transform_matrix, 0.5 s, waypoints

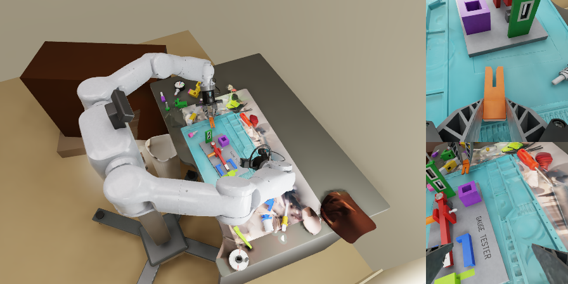R 496 -88 90, 2 76 -65, 94 -24 -25, 81. L 463 242 34, -15 -60 -78, -97 23 1, 22. Camera 68 -577 1118, 26 51 -82, 89 -45 0
right matrix: 0.342 0.939 0.024 0.496 0.603 -0.239 0.761 -0.088 0.721 -0.246 -0.648 0.090; gripper: 0.081
left matrix: -0.172 -0.973 -0.153 0.463 -0.763 0.230 -0.605 0.242 0.624 0.013 -0.782 0.034; gripper: 0.022

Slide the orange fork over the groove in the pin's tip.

right matrix: 0.343 0.939 0.024 0.496 0.603 -0.240 0.761 -0.088 0.720 -0.246 -0.649 0.090; gripper: 0.083
left matrix: -0.177 -0.975 -0.137 0.467 -0.762 0.224 -0.607 0.244 0.622 -0.002 -0.783 0.043; gripper: 0.007
